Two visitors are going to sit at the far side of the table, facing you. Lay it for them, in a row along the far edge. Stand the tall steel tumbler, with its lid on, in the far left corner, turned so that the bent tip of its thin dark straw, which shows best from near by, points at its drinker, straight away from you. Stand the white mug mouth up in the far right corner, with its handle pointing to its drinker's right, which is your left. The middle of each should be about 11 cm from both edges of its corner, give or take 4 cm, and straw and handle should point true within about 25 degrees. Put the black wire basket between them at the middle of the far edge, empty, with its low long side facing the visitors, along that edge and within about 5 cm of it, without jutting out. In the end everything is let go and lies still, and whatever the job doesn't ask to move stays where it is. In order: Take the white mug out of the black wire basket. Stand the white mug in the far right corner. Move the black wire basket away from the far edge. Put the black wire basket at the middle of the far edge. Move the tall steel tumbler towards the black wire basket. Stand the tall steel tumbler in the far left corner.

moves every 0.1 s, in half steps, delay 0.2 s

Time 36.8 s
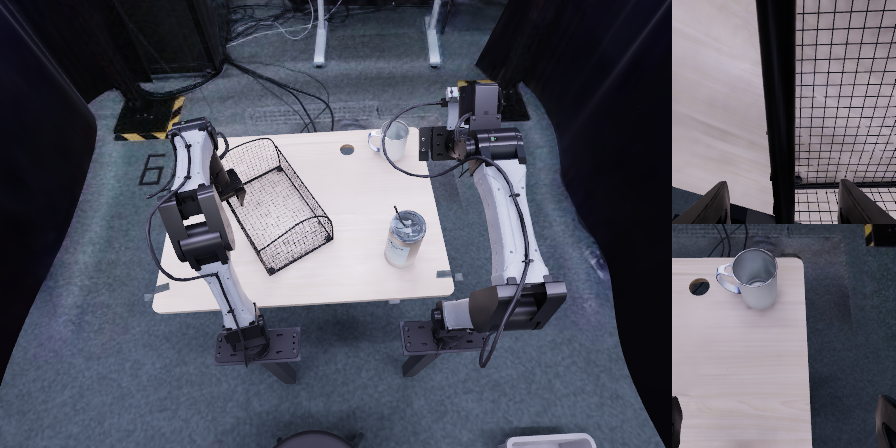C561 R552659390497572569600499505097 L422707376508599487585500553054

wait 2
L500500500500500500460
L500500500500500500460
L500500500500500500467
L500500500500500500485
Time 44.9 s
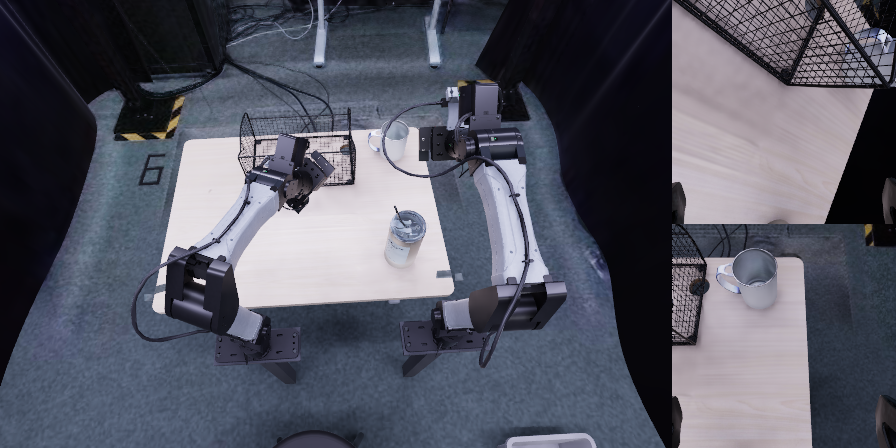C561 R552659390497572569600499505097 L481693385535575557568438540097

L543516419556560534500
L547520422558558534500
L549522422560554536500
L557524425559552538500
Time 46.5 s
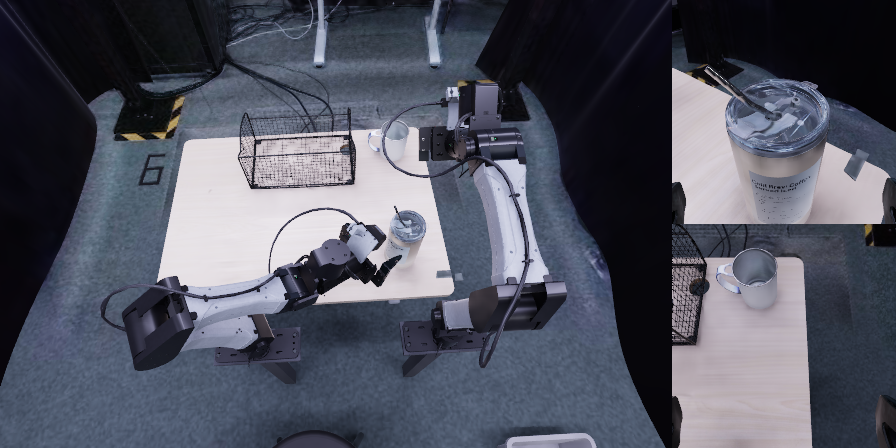C561 R552659390497572569600499505097 L519693344576530558561498421097

L495522503499496506500
L495516503
L498510502
L500504500
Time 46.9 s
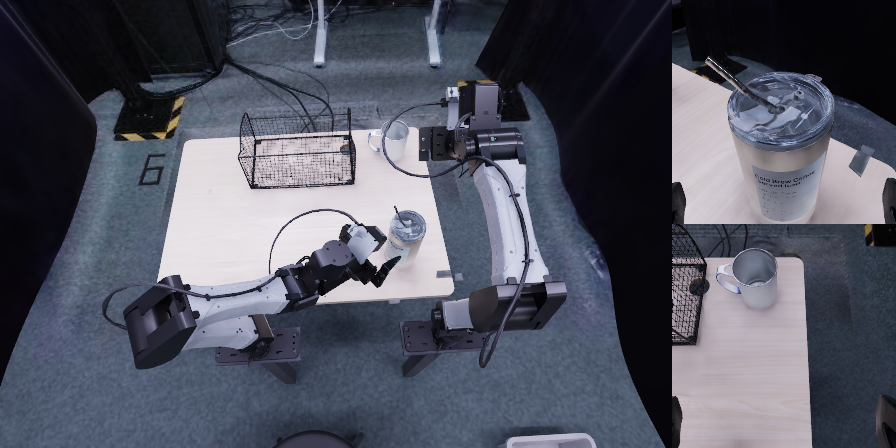C561 R552659390497572569600499505097 L519694345574531559562500422097

hold
hold
hold
L513518508498502502500
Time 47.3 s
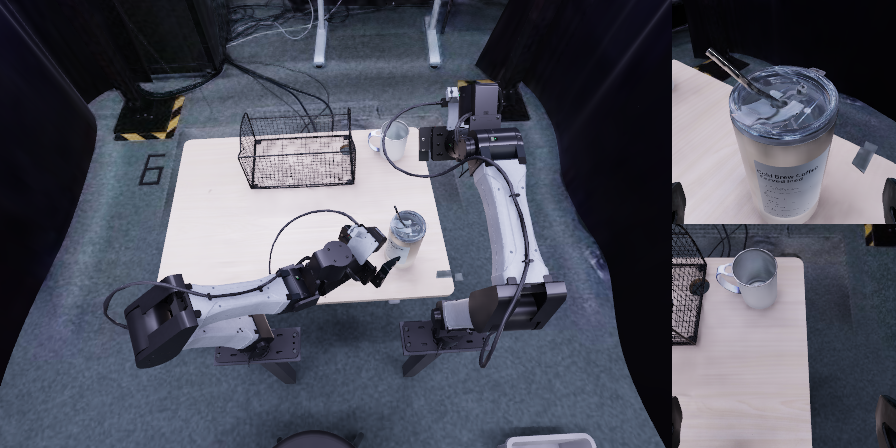C561 R552659390497572569600499505097 L519695345574532560563500422097

L524536517497502506500
L540556530495502509500
L553556540495502507500
L558538546498502502500
L560514549503502494500
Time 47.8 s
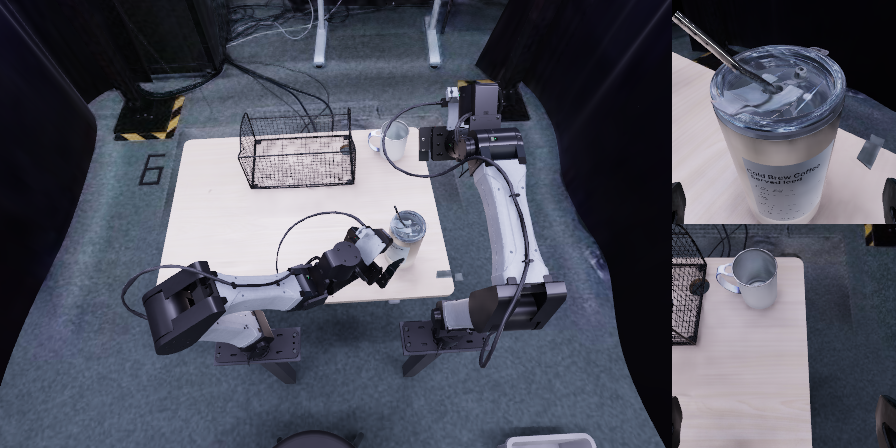C561 R552659390497572569600499505097 L523704347572536559563501422097

L555498544505502491500
L547498541503502490500
L542492536503502490500
L538488533503502490500
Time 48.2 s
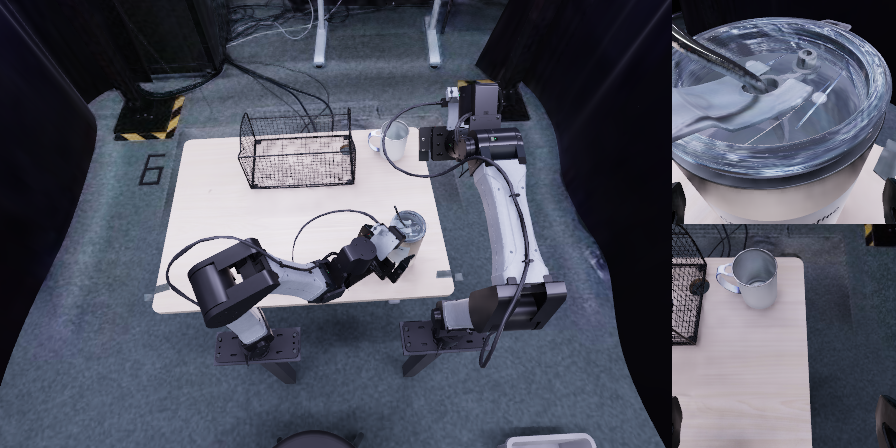C561 R552659390497572569600499505097 L531710353572536559563502422097

L529482524503502492500
L520480519503502494500
L514478514503502494500
L512480514503502494500
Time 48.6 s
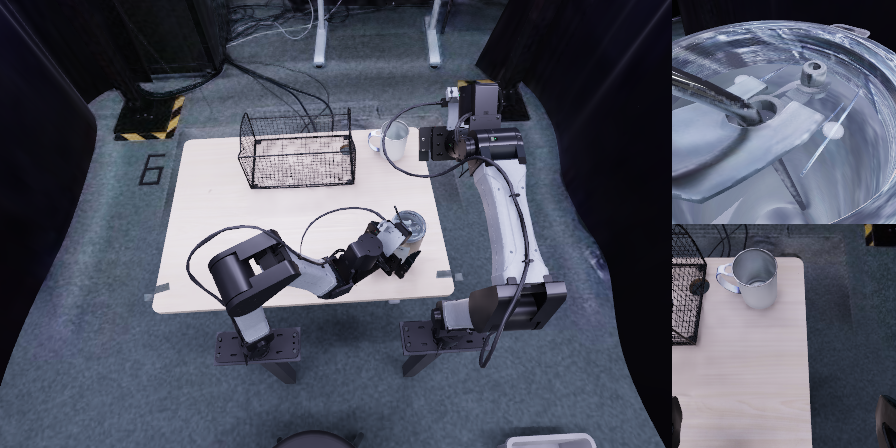C561 R552659390497572569600499505097 L535712356573534559563501422097

L510480514503502494500
L510480514
L509484509
L507490505
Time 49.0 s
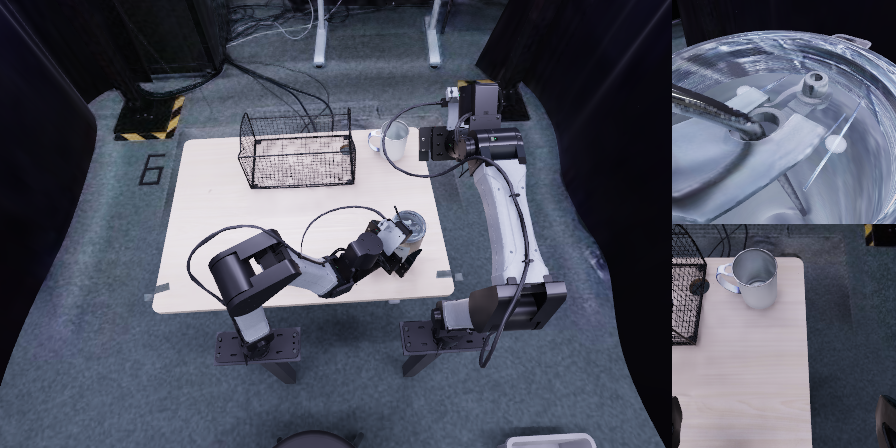C561 R552659390497572569600499505097 L535711357573533559563501422097

L504498503
hold
hold
hold
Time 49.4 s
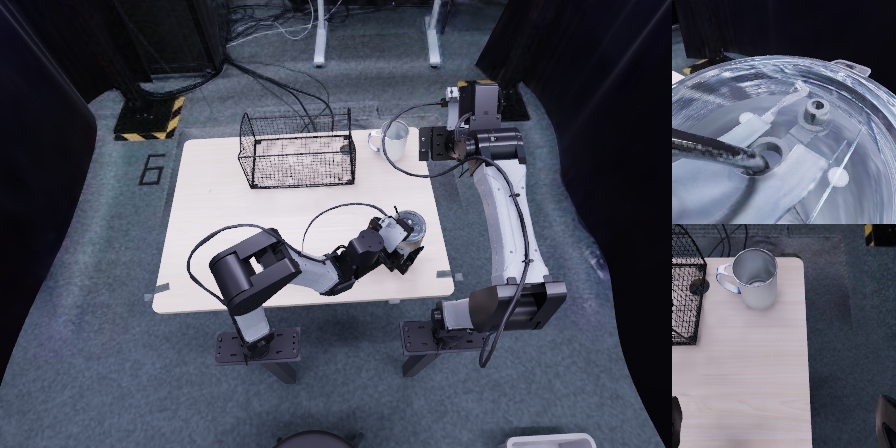C561 R552659390497572569600499505097 L536710358574532559562500422097

hold
L500498500500498500494
L500498500500498500494
L498500500500498500487
L498500500500500500487
L500500498500500500487
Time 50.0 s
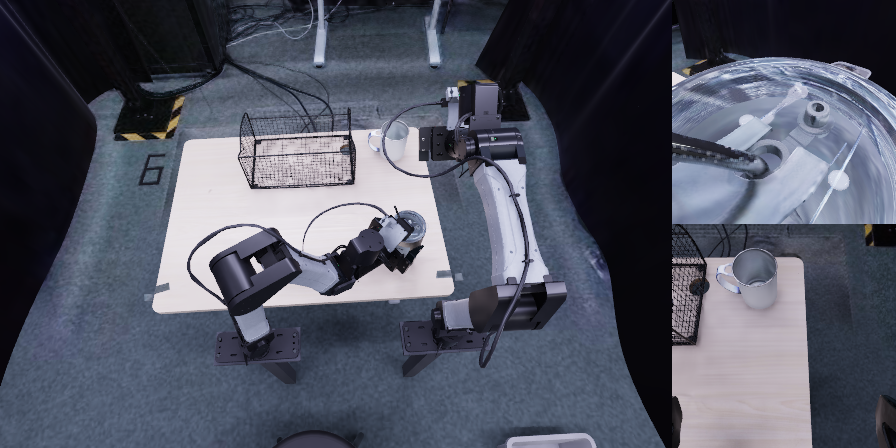C561 R552659390497572569600499505097 L536709358574532559562500422089

L500500498500500500494
L500500498500500500494
L502464500503500496494
L504428501503500492504
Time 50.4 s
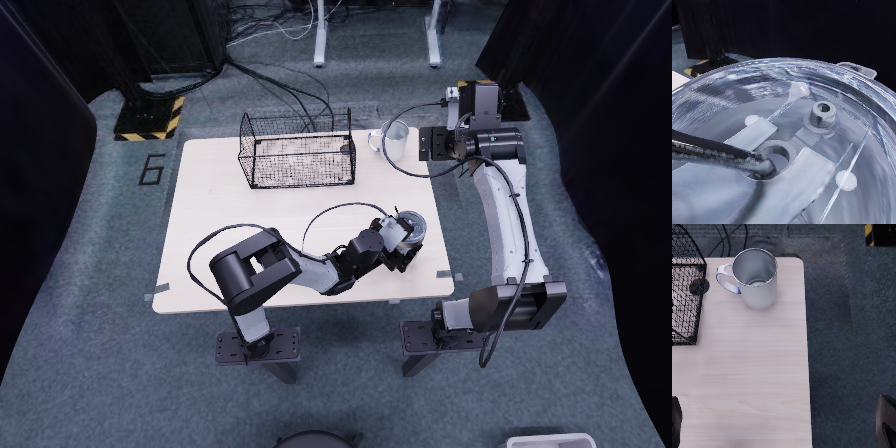C561 R552659390497572569600499505097 L536709358574532559562500422087

L502424498503500494500
L500422498503500494500
L506424503505500491500
L510424503508500485500
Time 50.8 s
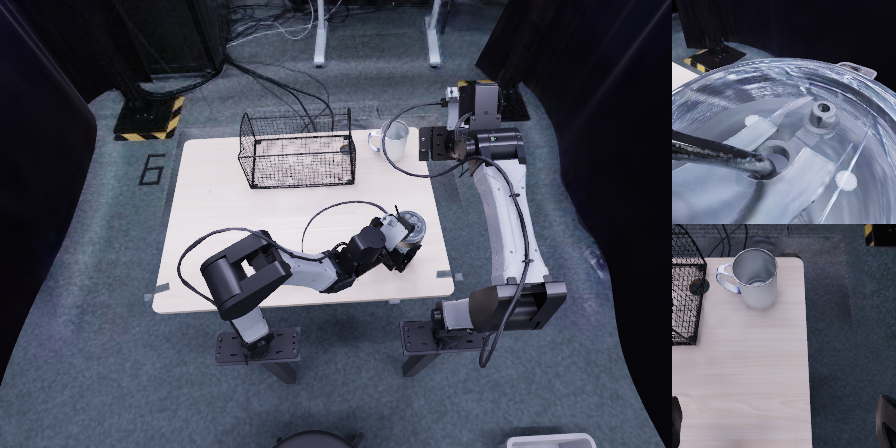C561 R552659390497572569600499505097 L535709358572538558562501422087

L512430504508500483500
L510438503508500485500
L509438505508500485500
L510438503508500485500
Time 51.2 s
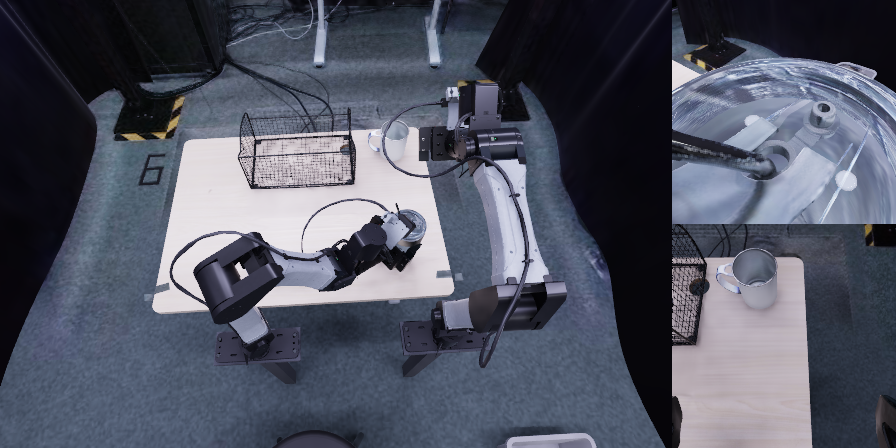C561 R552659390497572569600499505097 L535707357572539558562501422087

L510446503508500487500
L506466503503500490500
L502488502
hold
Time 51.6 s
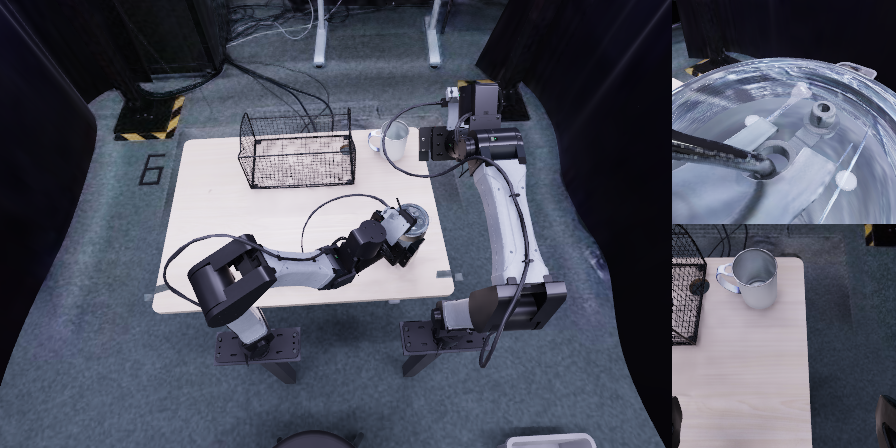C561 R552659390497572569600499505097 L536700358574533559562501422087

hold
L483500508500504500500
L465498517500508500500
L428500537500512500500
L401510545502516502500
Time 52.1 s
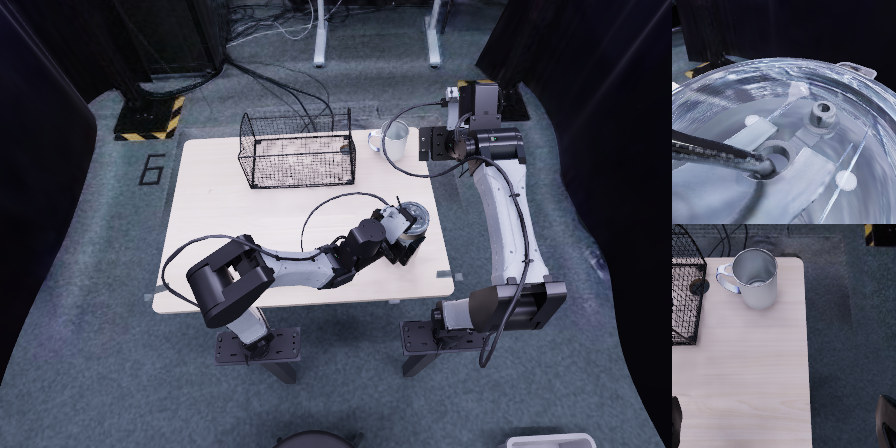C561 R552659390497572569600499505097 L536699359574532559562500422087

L382528552501520506500
L380534552499526508500
L380530548499530508500
L381528544499534506500
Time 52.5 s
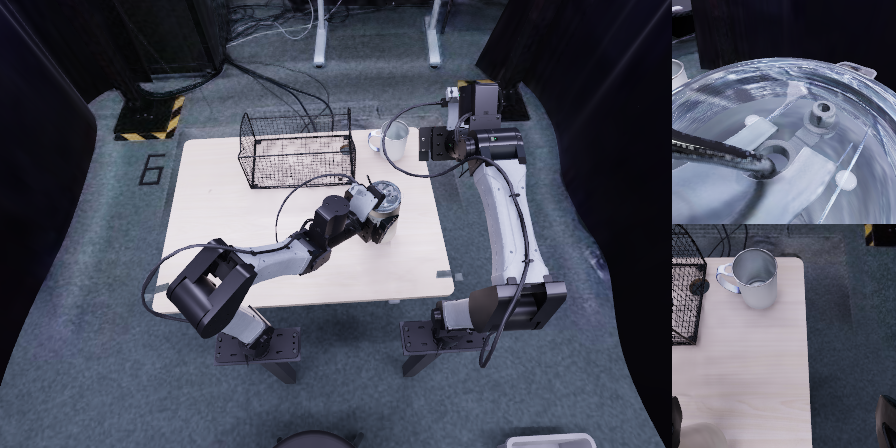C561 R552659390497572569600499505097 L518695373575528560563499423087

L392520540501534504500
L403514543504534503500
L431538529498530502500
L448566513492526501500
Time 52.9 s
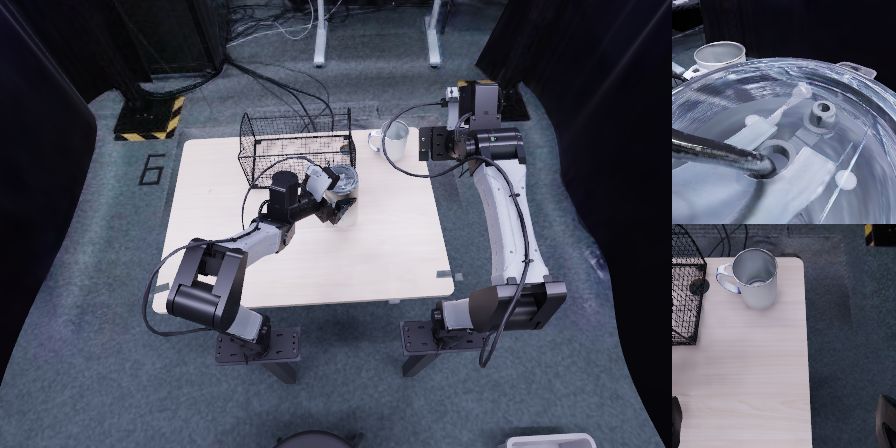C561 R552659390497572569600499505097 L494697387576530557561499420087

L476578495490522501500
L490574486490518499500
L502556486496514497500
L504550484498512498500
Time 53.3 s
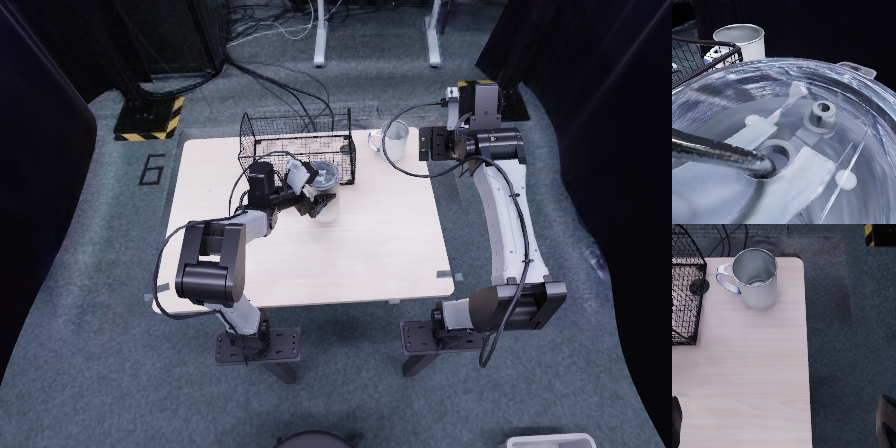C561 R552659390497572569600499505097 L484702392579532553556499417087

L503550480492508499500
L501554476486508500500
L500552474486508500500
L500550474486506500500
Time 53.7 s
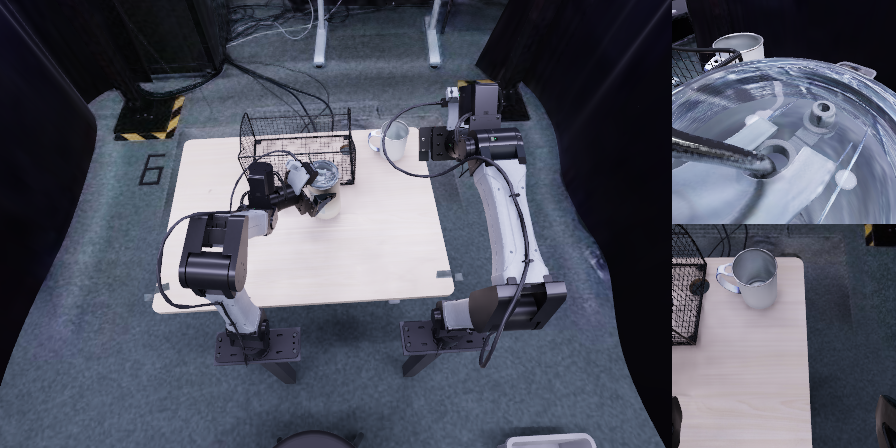C561 R552659390497572569600499505097 L484703394580528552554503416087

L500550474486506500500
L499550476486506500500
L501542480488506500500
L500524486492504499500
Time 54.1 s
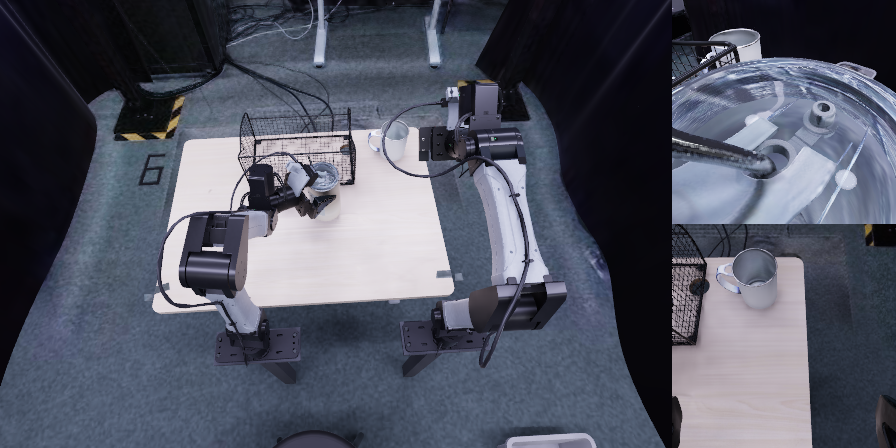C561 R552659390497572569600499505097 L484704393581529552553502415087

L501508492
L501504496
hold
hold
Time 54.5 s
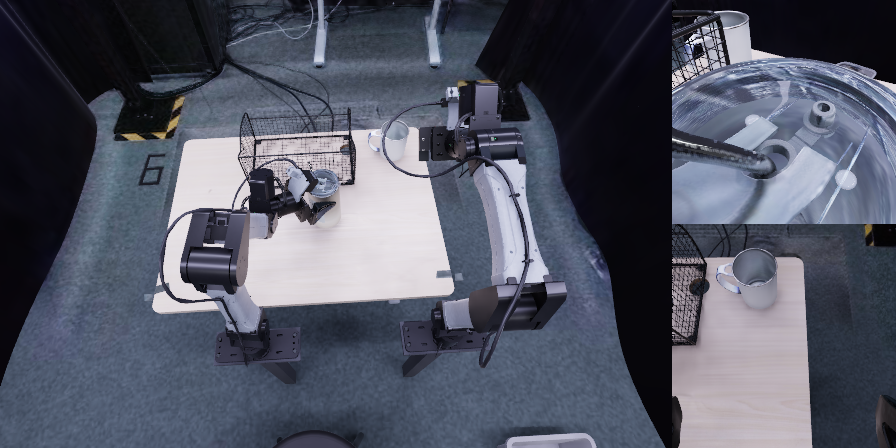C561 R552659390497572569600499505097 L484709391582531548551498414087

hold
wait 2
L500502500500500502514
L500500500500500502511
L498500500500498502508
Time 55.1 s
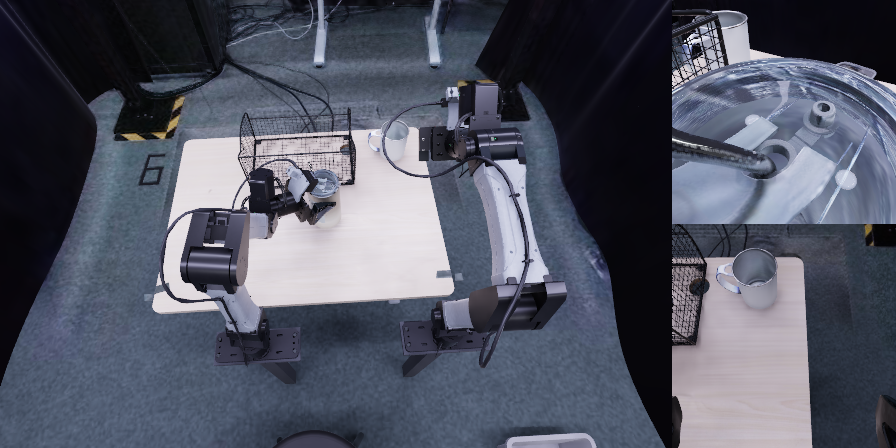C561 R552659390497572569600499505097 L484709391582531548551498414087

L498498502
L488484498504498501500
L479472491506498501500
L468458484510500501500
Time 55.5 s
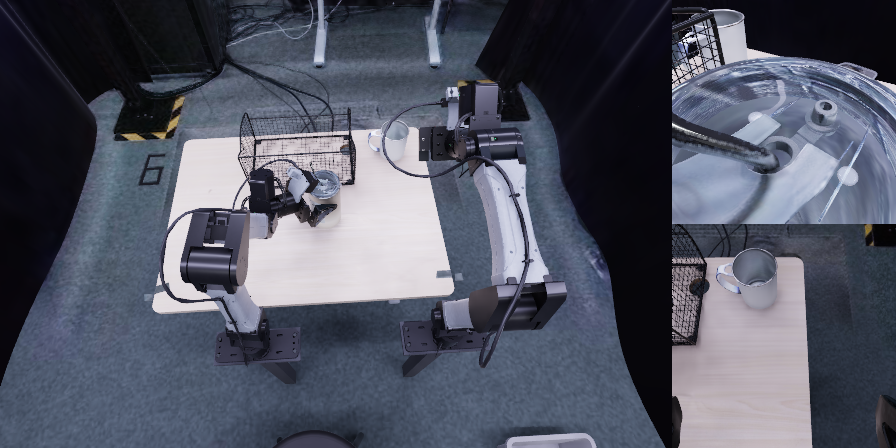C561 R552659390497572569600499505097 L484709390583531547550497414097

L463448477512502502500
L450438467514504502500
L441426462518506502500
L441428456514498500500
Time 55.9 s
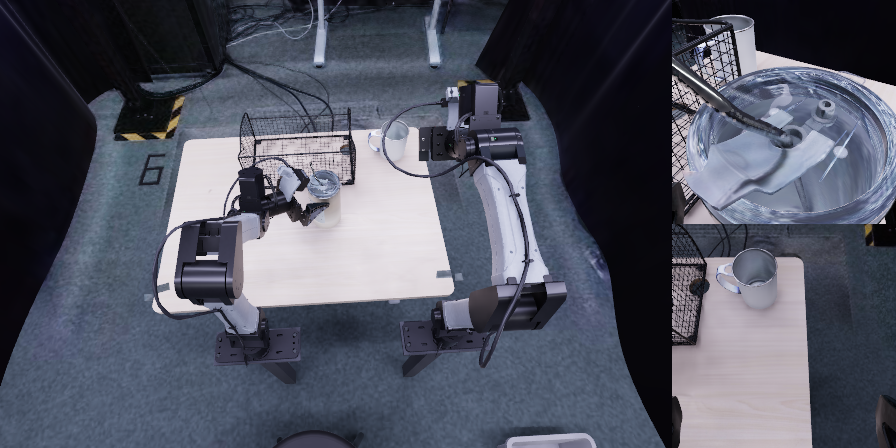C561 R552659390497572569600499505097 L478704388581531549552498415097

L450432455510492499500
L478466457498472500500
L497506459486456498500
L511520475484440496500
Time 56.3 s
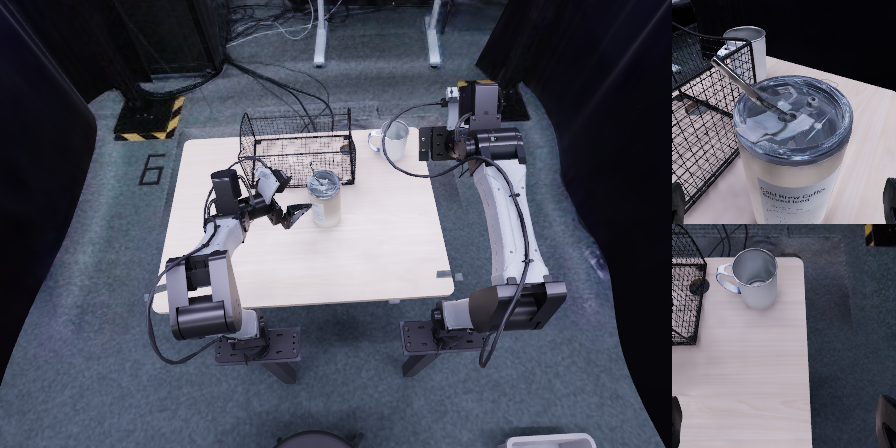C561 R552659390497572569600499505097 L468694381579530554556500417097

L513516492489430494500
L508508503495426493500
L499510508495424493500
L491516509493424493500
